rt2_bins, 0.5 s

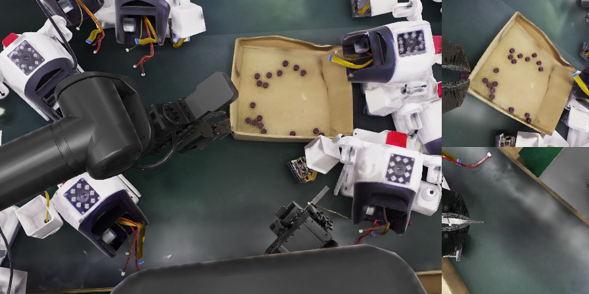R 164 -137 123, 14 -18 -97, 73 68 -2, 6. L 369 -4 123, 27 -46 -85, -89 -46 -3, 11. Camera 159 13 979, 18 -1 -98, -6 -100 0

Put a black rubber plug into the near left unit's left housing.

0 163 148 149 128 129 131 255 110 161 148 136 131 110 237
